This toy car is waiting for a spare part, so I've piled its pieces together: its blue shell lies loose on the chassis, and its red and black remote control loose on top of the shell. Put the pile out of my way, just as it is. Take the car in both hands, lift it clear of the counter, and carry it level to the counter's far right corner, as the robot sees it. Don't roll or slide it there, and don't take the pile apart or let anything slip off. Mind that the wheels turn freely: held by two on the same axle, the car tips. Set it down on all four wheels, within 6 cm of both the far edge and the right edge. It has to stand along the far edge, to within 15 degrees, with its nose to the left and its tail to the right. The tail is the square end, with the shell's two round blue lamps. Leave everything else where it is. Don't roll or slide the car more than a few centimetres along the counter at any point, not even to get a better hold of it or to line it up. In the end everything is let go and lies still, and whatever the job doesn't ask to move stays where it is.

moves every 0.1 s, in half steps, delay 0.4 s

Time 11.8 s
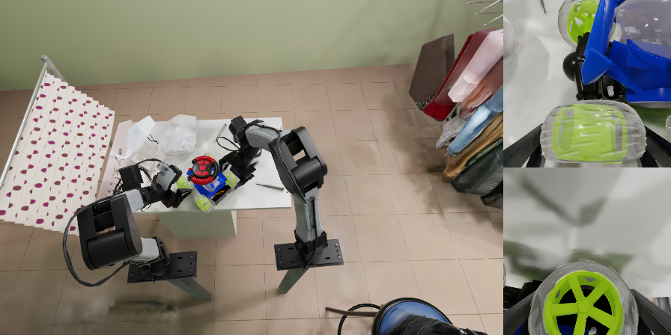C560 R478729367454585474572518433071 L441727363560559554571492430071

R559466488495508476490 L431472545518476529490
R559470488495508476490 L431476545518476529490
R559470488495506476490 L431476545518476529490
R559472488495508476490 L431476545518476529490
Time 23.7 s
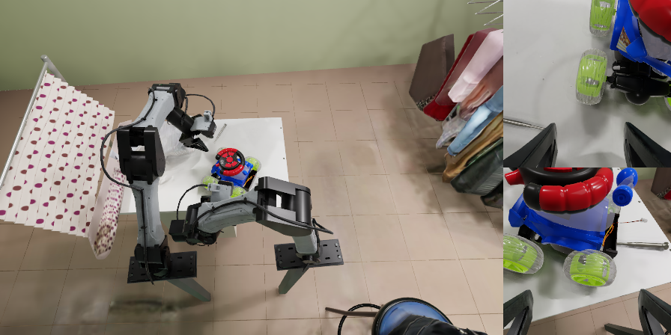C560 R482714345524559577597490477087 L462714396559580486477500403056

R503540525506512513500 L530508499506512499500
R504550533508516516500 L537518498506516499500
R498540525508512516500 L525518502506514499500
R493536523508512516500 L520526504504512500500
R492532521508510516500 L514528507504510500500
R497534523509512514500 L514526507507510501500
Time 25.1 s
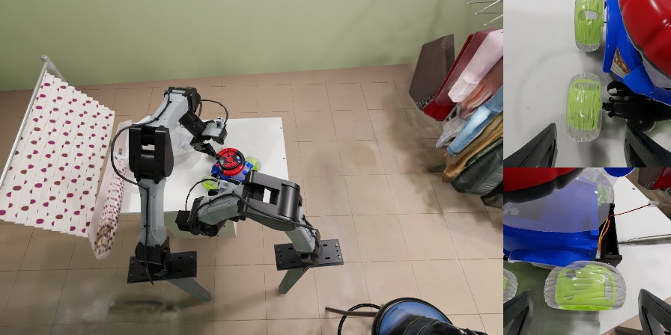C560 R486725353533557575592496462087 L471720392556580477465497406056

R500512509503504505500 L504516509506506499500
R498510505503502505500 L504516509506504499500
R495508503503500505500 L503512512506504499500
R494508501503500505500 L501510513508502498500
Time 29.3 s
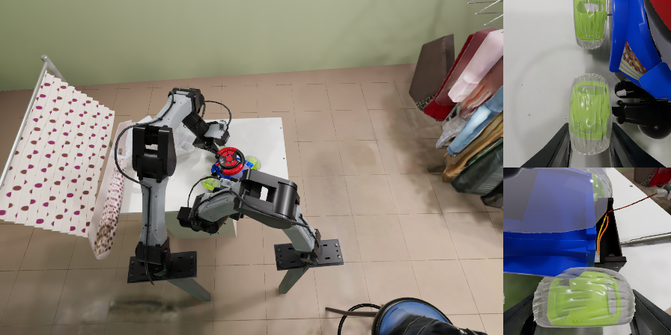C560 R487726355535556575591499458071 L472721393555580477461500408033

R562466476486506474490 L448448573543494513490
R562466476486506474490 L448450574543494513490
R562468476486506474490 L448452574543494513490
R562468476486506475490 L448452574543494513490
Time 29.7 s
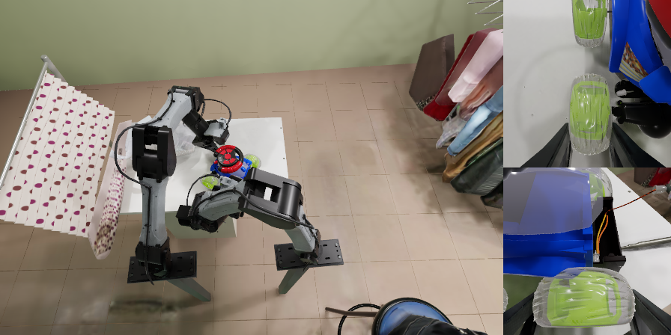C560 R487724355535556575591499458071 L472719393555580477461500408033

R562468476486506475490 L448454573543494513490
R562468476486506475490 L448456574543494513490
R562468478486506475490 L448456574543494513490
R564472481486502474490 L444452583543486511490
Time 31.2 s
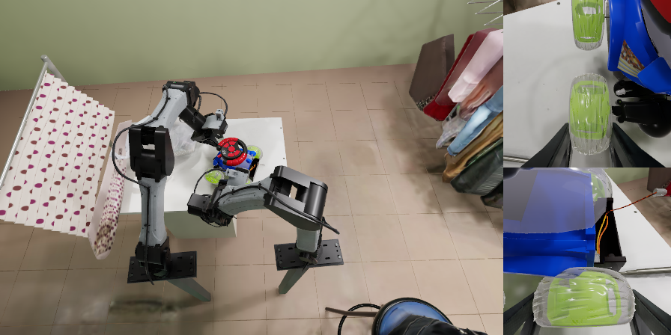C560 R493719362525555580596499471071 L473713398561577482473500404033

R563470555510490489490 L441476622534464498490
R560466558513494490490 L441472620534464498490
R562462562516496492490 L442470619533464496490
R564458563519498493490 L446470617535464495490
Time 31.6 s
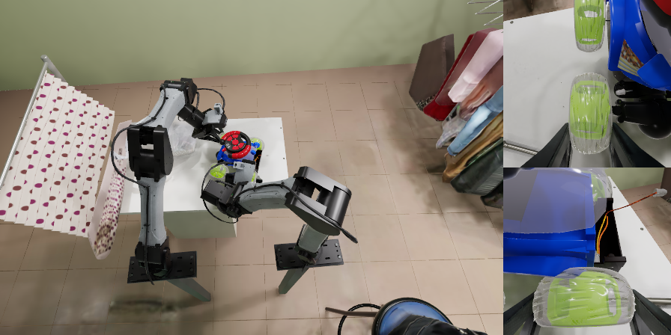C560 R497718369517555582598500480071 L474713403566574488483500401033

R565454565520498495490 L453468618535466495490
R567450568521500497490 L458466619536468497490
R568458570520502495490 L460466620536470497490
R570466571519504493490 L463464621536470497490
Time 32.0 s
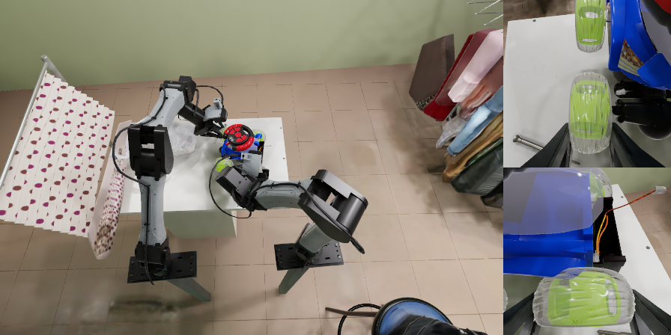C560 R502718378508555583599501490071 L475713409570571496494500400033

R569452578522506494490 L465460620536470497490
R570442585525506497490 L463460621536470497490
R571440588528508498490 L463462621536472497490
R570436591530510499490 L463462621536474497490
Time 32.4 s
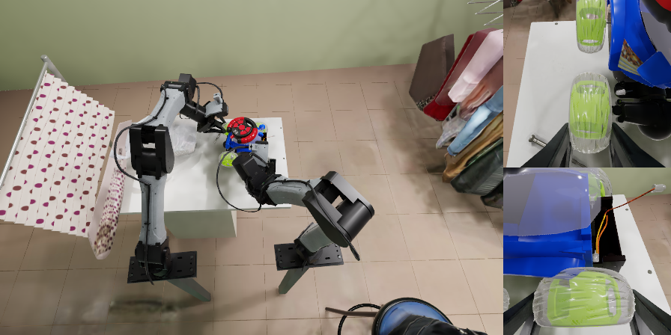C560 R506717385502554584600502497071 L477713414573568501502500400033

R569438587532514498490 L461468617537474498490
R568436585533516500490 L460472613537476498490
R569448574532520498490 L456478606536478501490
R573454568532524498490 L455482604536480501490
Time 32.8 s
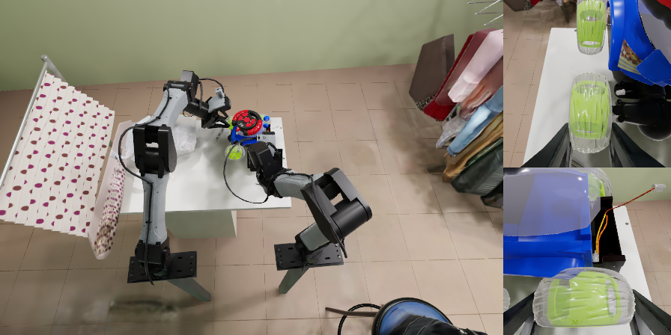C560 R511718394496554584600502504071 L480714421575566506508500400033

R572460557532526498490 L450496591532480503490
R571462549530528499490 L443510581528482504490
R568464542530528497490 L439506574529482506490
R569470534528530498490 L438508570529484506490
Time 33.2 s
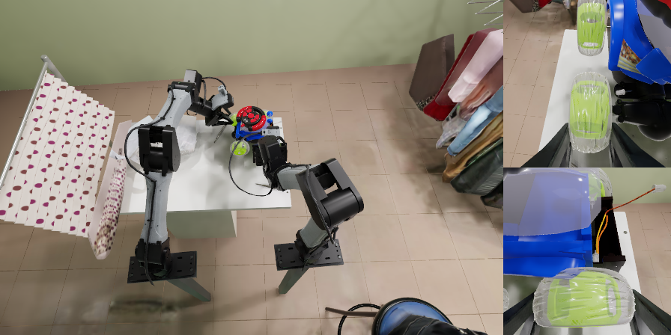C560 R515722401494555583600501507071 L482718426576564509512499401033

R570480523520530495490 L435510565526482508490
R570482518517530494490 L433504566527482510490
R570476518517530494490 L434498568527482510490
R571480516515530493490 L432494569527482512490
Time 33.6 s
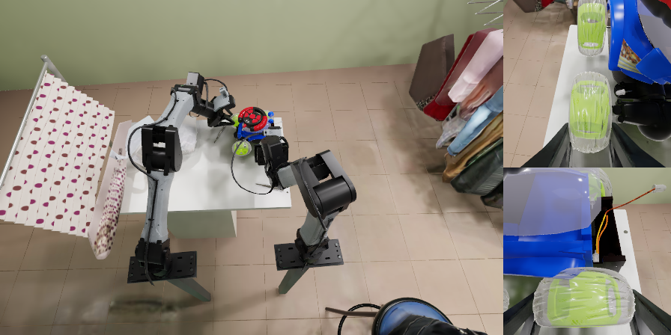C560 R516726402493555583600501508071 L483722428576564510513499401033

R572482513514530491490 L431496569527482512490
R573488510511530491490 L430500568526482512490
R573492506508530490490 L429502566526482512490
R574498503506530489490 L429504566524482513490
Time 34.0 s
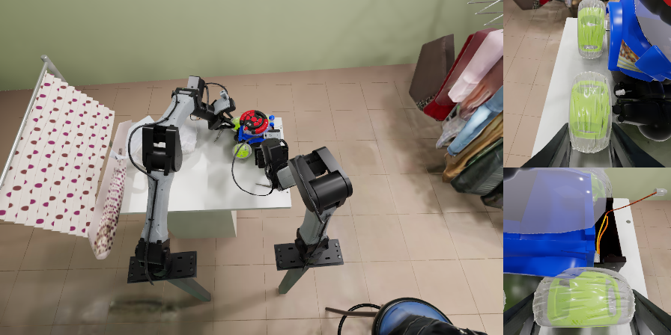C560 R516728401493556582600501508071 L483724427576564509514498401033

R575502501503530488490 L428506564525482515490
R576508498500528487490 L426508565523482516490
R575510496500528487490 L426508565523482516490
R575510496500528487490 L426508565523482516490
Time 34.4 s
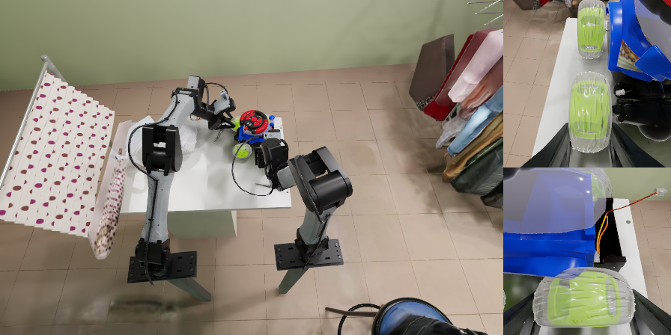C560 R516728401493556583600501508071 L483724427576564509514498401033

R575510496500528487490 L426508565523482516490
R575510496500528487490 L426508565523482516490
R575510496500528487490 L426508565523482516490
R575510496500528487490 L426508565523482516490
R575510496500528487490 L426508565523482516490
R575510496500528487490 L426508565523482516490
R575510496500528487490 L426508565523482516490
R553498504506520493490 L445504554520486510490
R529486511510510498490 L466500542518492505490
R508472516514500502490 L484496532515496500490
R486458522519492509490 L501492522513500494490
R484456518519490509521 L492492521512498497526
R483452516519490509521 L484490523512496497526
R481448511522490510514 L477484522512494497518
R478442506522488510500 L472478520512494497500
R479424497527488512500 L460460514512492497500
R479402492534486515500 L450436512514490496500
R480386485539486517500 L441414501516488497500
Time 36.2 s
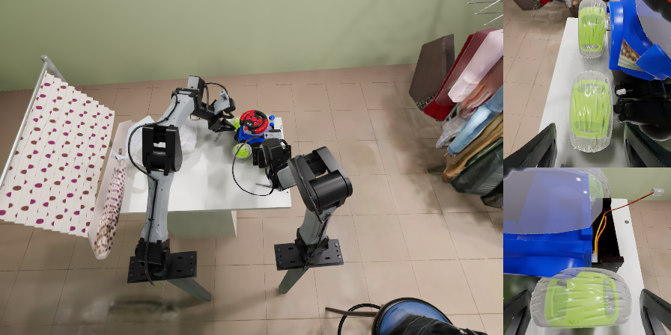C560 R517729401493556582600500508090 L482725427576564509515497401058

R478382481541486518500 L436386494521486497500
R475380479541484518500 L439370486522486496500
R472380478543484518500 L441372483525488497500
R473394488539484517500 L458398491523490498500
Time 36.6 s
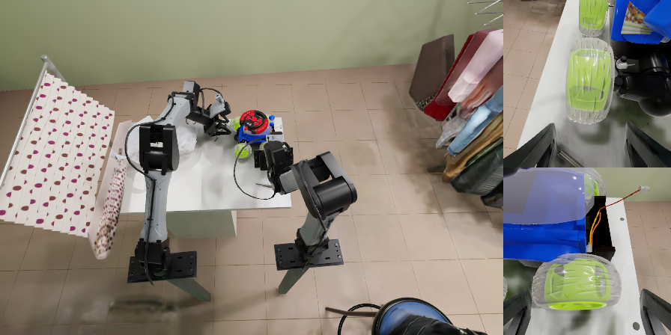C560 R518725397492553585600502508090 L475729425575565508519491402058

R475414494533486514500 L473424499521494497500
R476428500527486512500 L485440505519496498500
R476430500527486512500 L487446506519496498500
R474430501527486512500 L487442506519496498500
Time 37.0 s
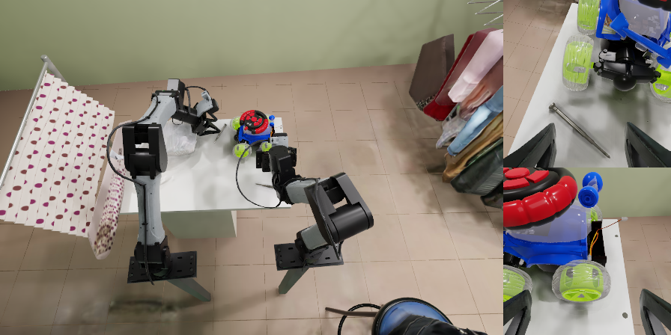C560 R518714393488542590599505510090 L466716419575565514525492404058

R475434503527486510500 L486434513522496499500
R473438504525486511500 L489432518523498498500
R474438505525486511500 L491438519523498498500
R474438505525486511500 L491440519522498499500
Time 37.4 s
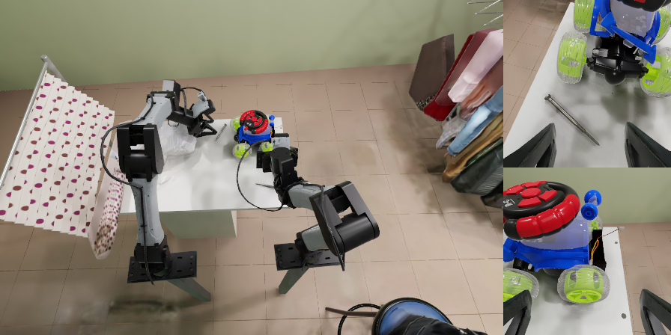C560 R518712392488540591599506510090 L465717416574565513526490404058

R474438505525486511500 L491440519522498499500
R475442507524488509500 L491440519522498499500
R478456506519490507500 L493444519521498497500
R486472504512494503500 L496458515517498499500
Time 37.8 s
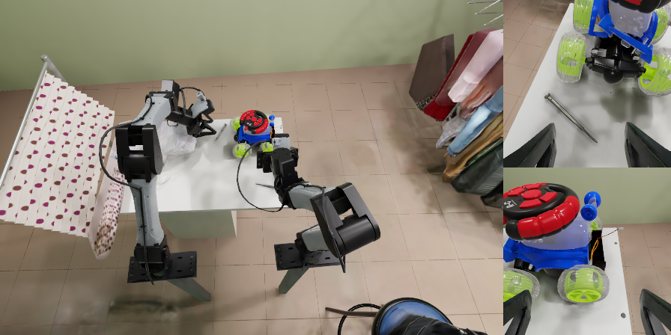C560 R518711392487538592599507511090 L465716416574565514526491404058

R495482503508498503500 L500480509510500498500
R499490503
R501496502 L502510499
L503510497
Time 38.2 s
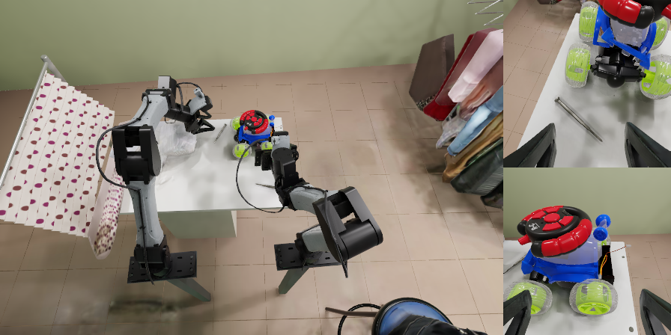C560 R515705392482531593598509516090 L464708419574563521527500404058

L503510497
R502504499 L503510497
R502504499 L503510497
R502504499 L503510497
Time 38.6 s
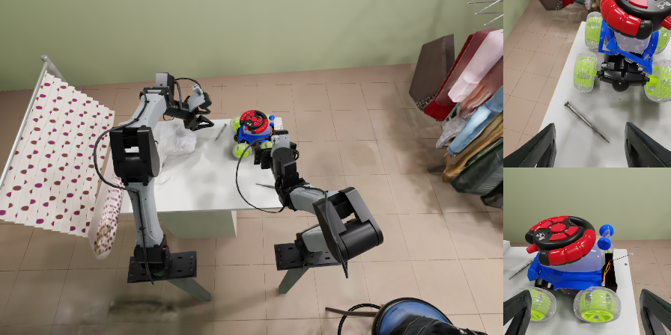C560 R515704393481528594598509517090 L464707419574563522528502404058

R502504499 L501510497
L502508499
R500504500 L502508499
R500504500 L500508500
R500504500 L500508500
R500504500 L500508500
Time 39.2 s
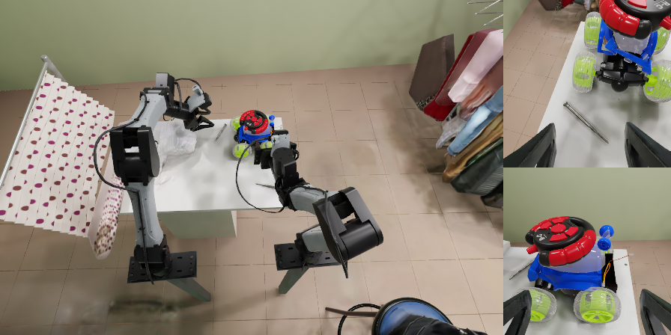C560 R515704393481528594598509517090 L464707419575563522527501404058

L500508500
L500508500
L500508500
R500504500 L500506500
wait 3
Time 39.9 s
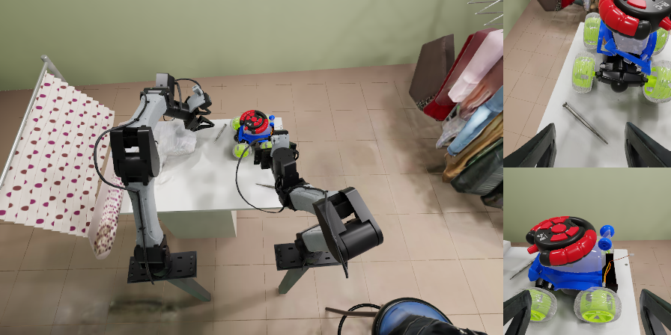C560 R515704393481528594598509517090 L464708419575563521527500404058

hold
hold
hold
hold
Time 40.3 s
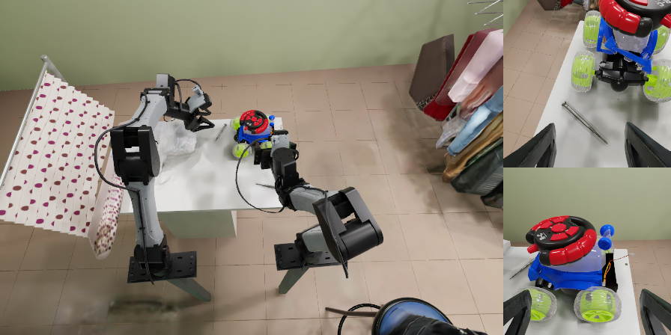C560 R515704392481529594598509517090 L464708419575563521527500404058

hold
hold
hold
hold
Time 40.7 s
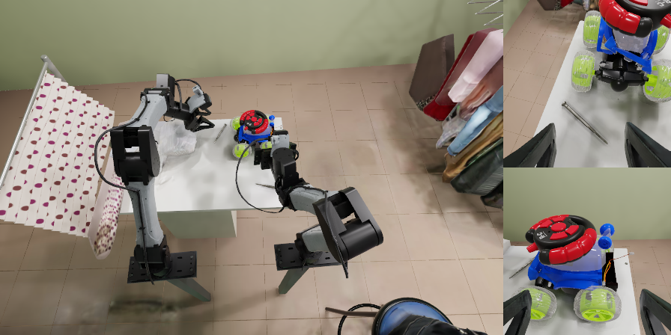C560 R515704392481529594598509517090 L464708419575563521527500404058

hold
hold
hold
hold
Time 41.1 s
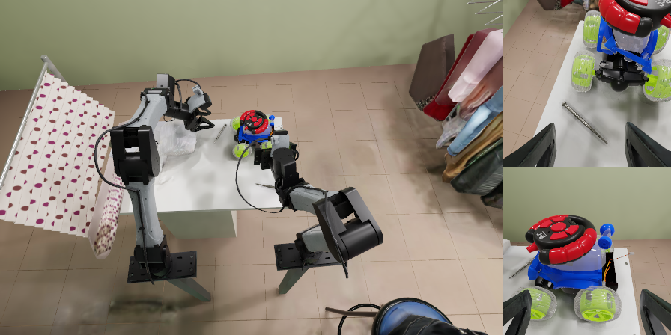C560 R515704392481529594598509517090 L464708419575563521527500404058

hold
hold
hold
hold
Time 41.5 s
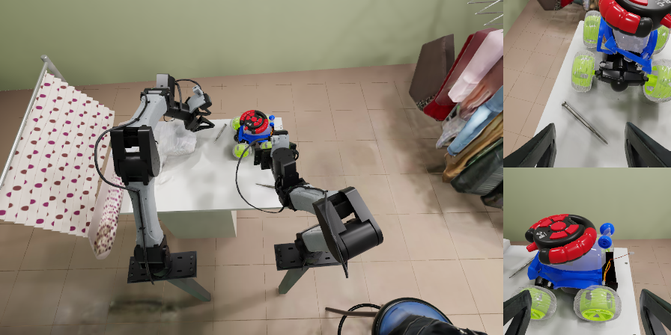C560 R515704392481529594598509517090 L464708419575563521527500404058

done
